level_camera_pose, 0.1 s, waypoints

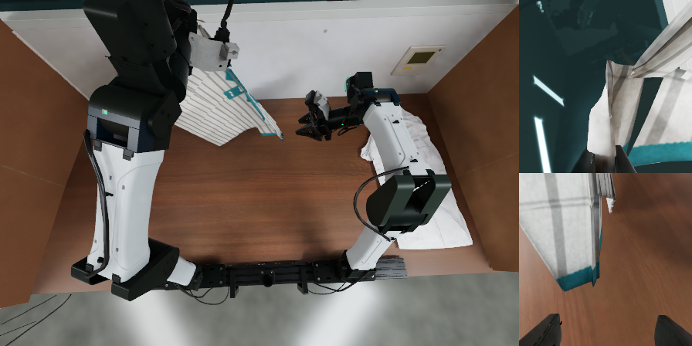R 129 554 374, -83 55 13, 26 16 95, 50. L -145 235 393, -9 12 99, -35 93 -14, 11. Camera 804, 0 93 37, 100 1 0
R532639344417555513526516595050 L464559348491512599465593486011

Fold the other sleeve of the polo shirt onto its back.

R529637346415552505516517597050 L464559348491512599465592485000
